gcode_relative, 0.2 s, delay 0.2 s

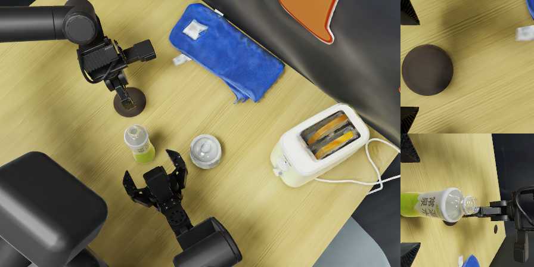R 281 65 154, 29 82 -50, 94 -33 0, 108. L 396 274 62, 10 -5 -99, -44 -90 0, 108. Camera 161 -218 1197, 23 21 -95, 66 -75 0

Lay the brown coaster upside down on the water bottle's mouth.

T2 G91 G1 X-1.3 Y-1.8 Z-7.6 A0.5 B1.1 C-0.4 S108.0
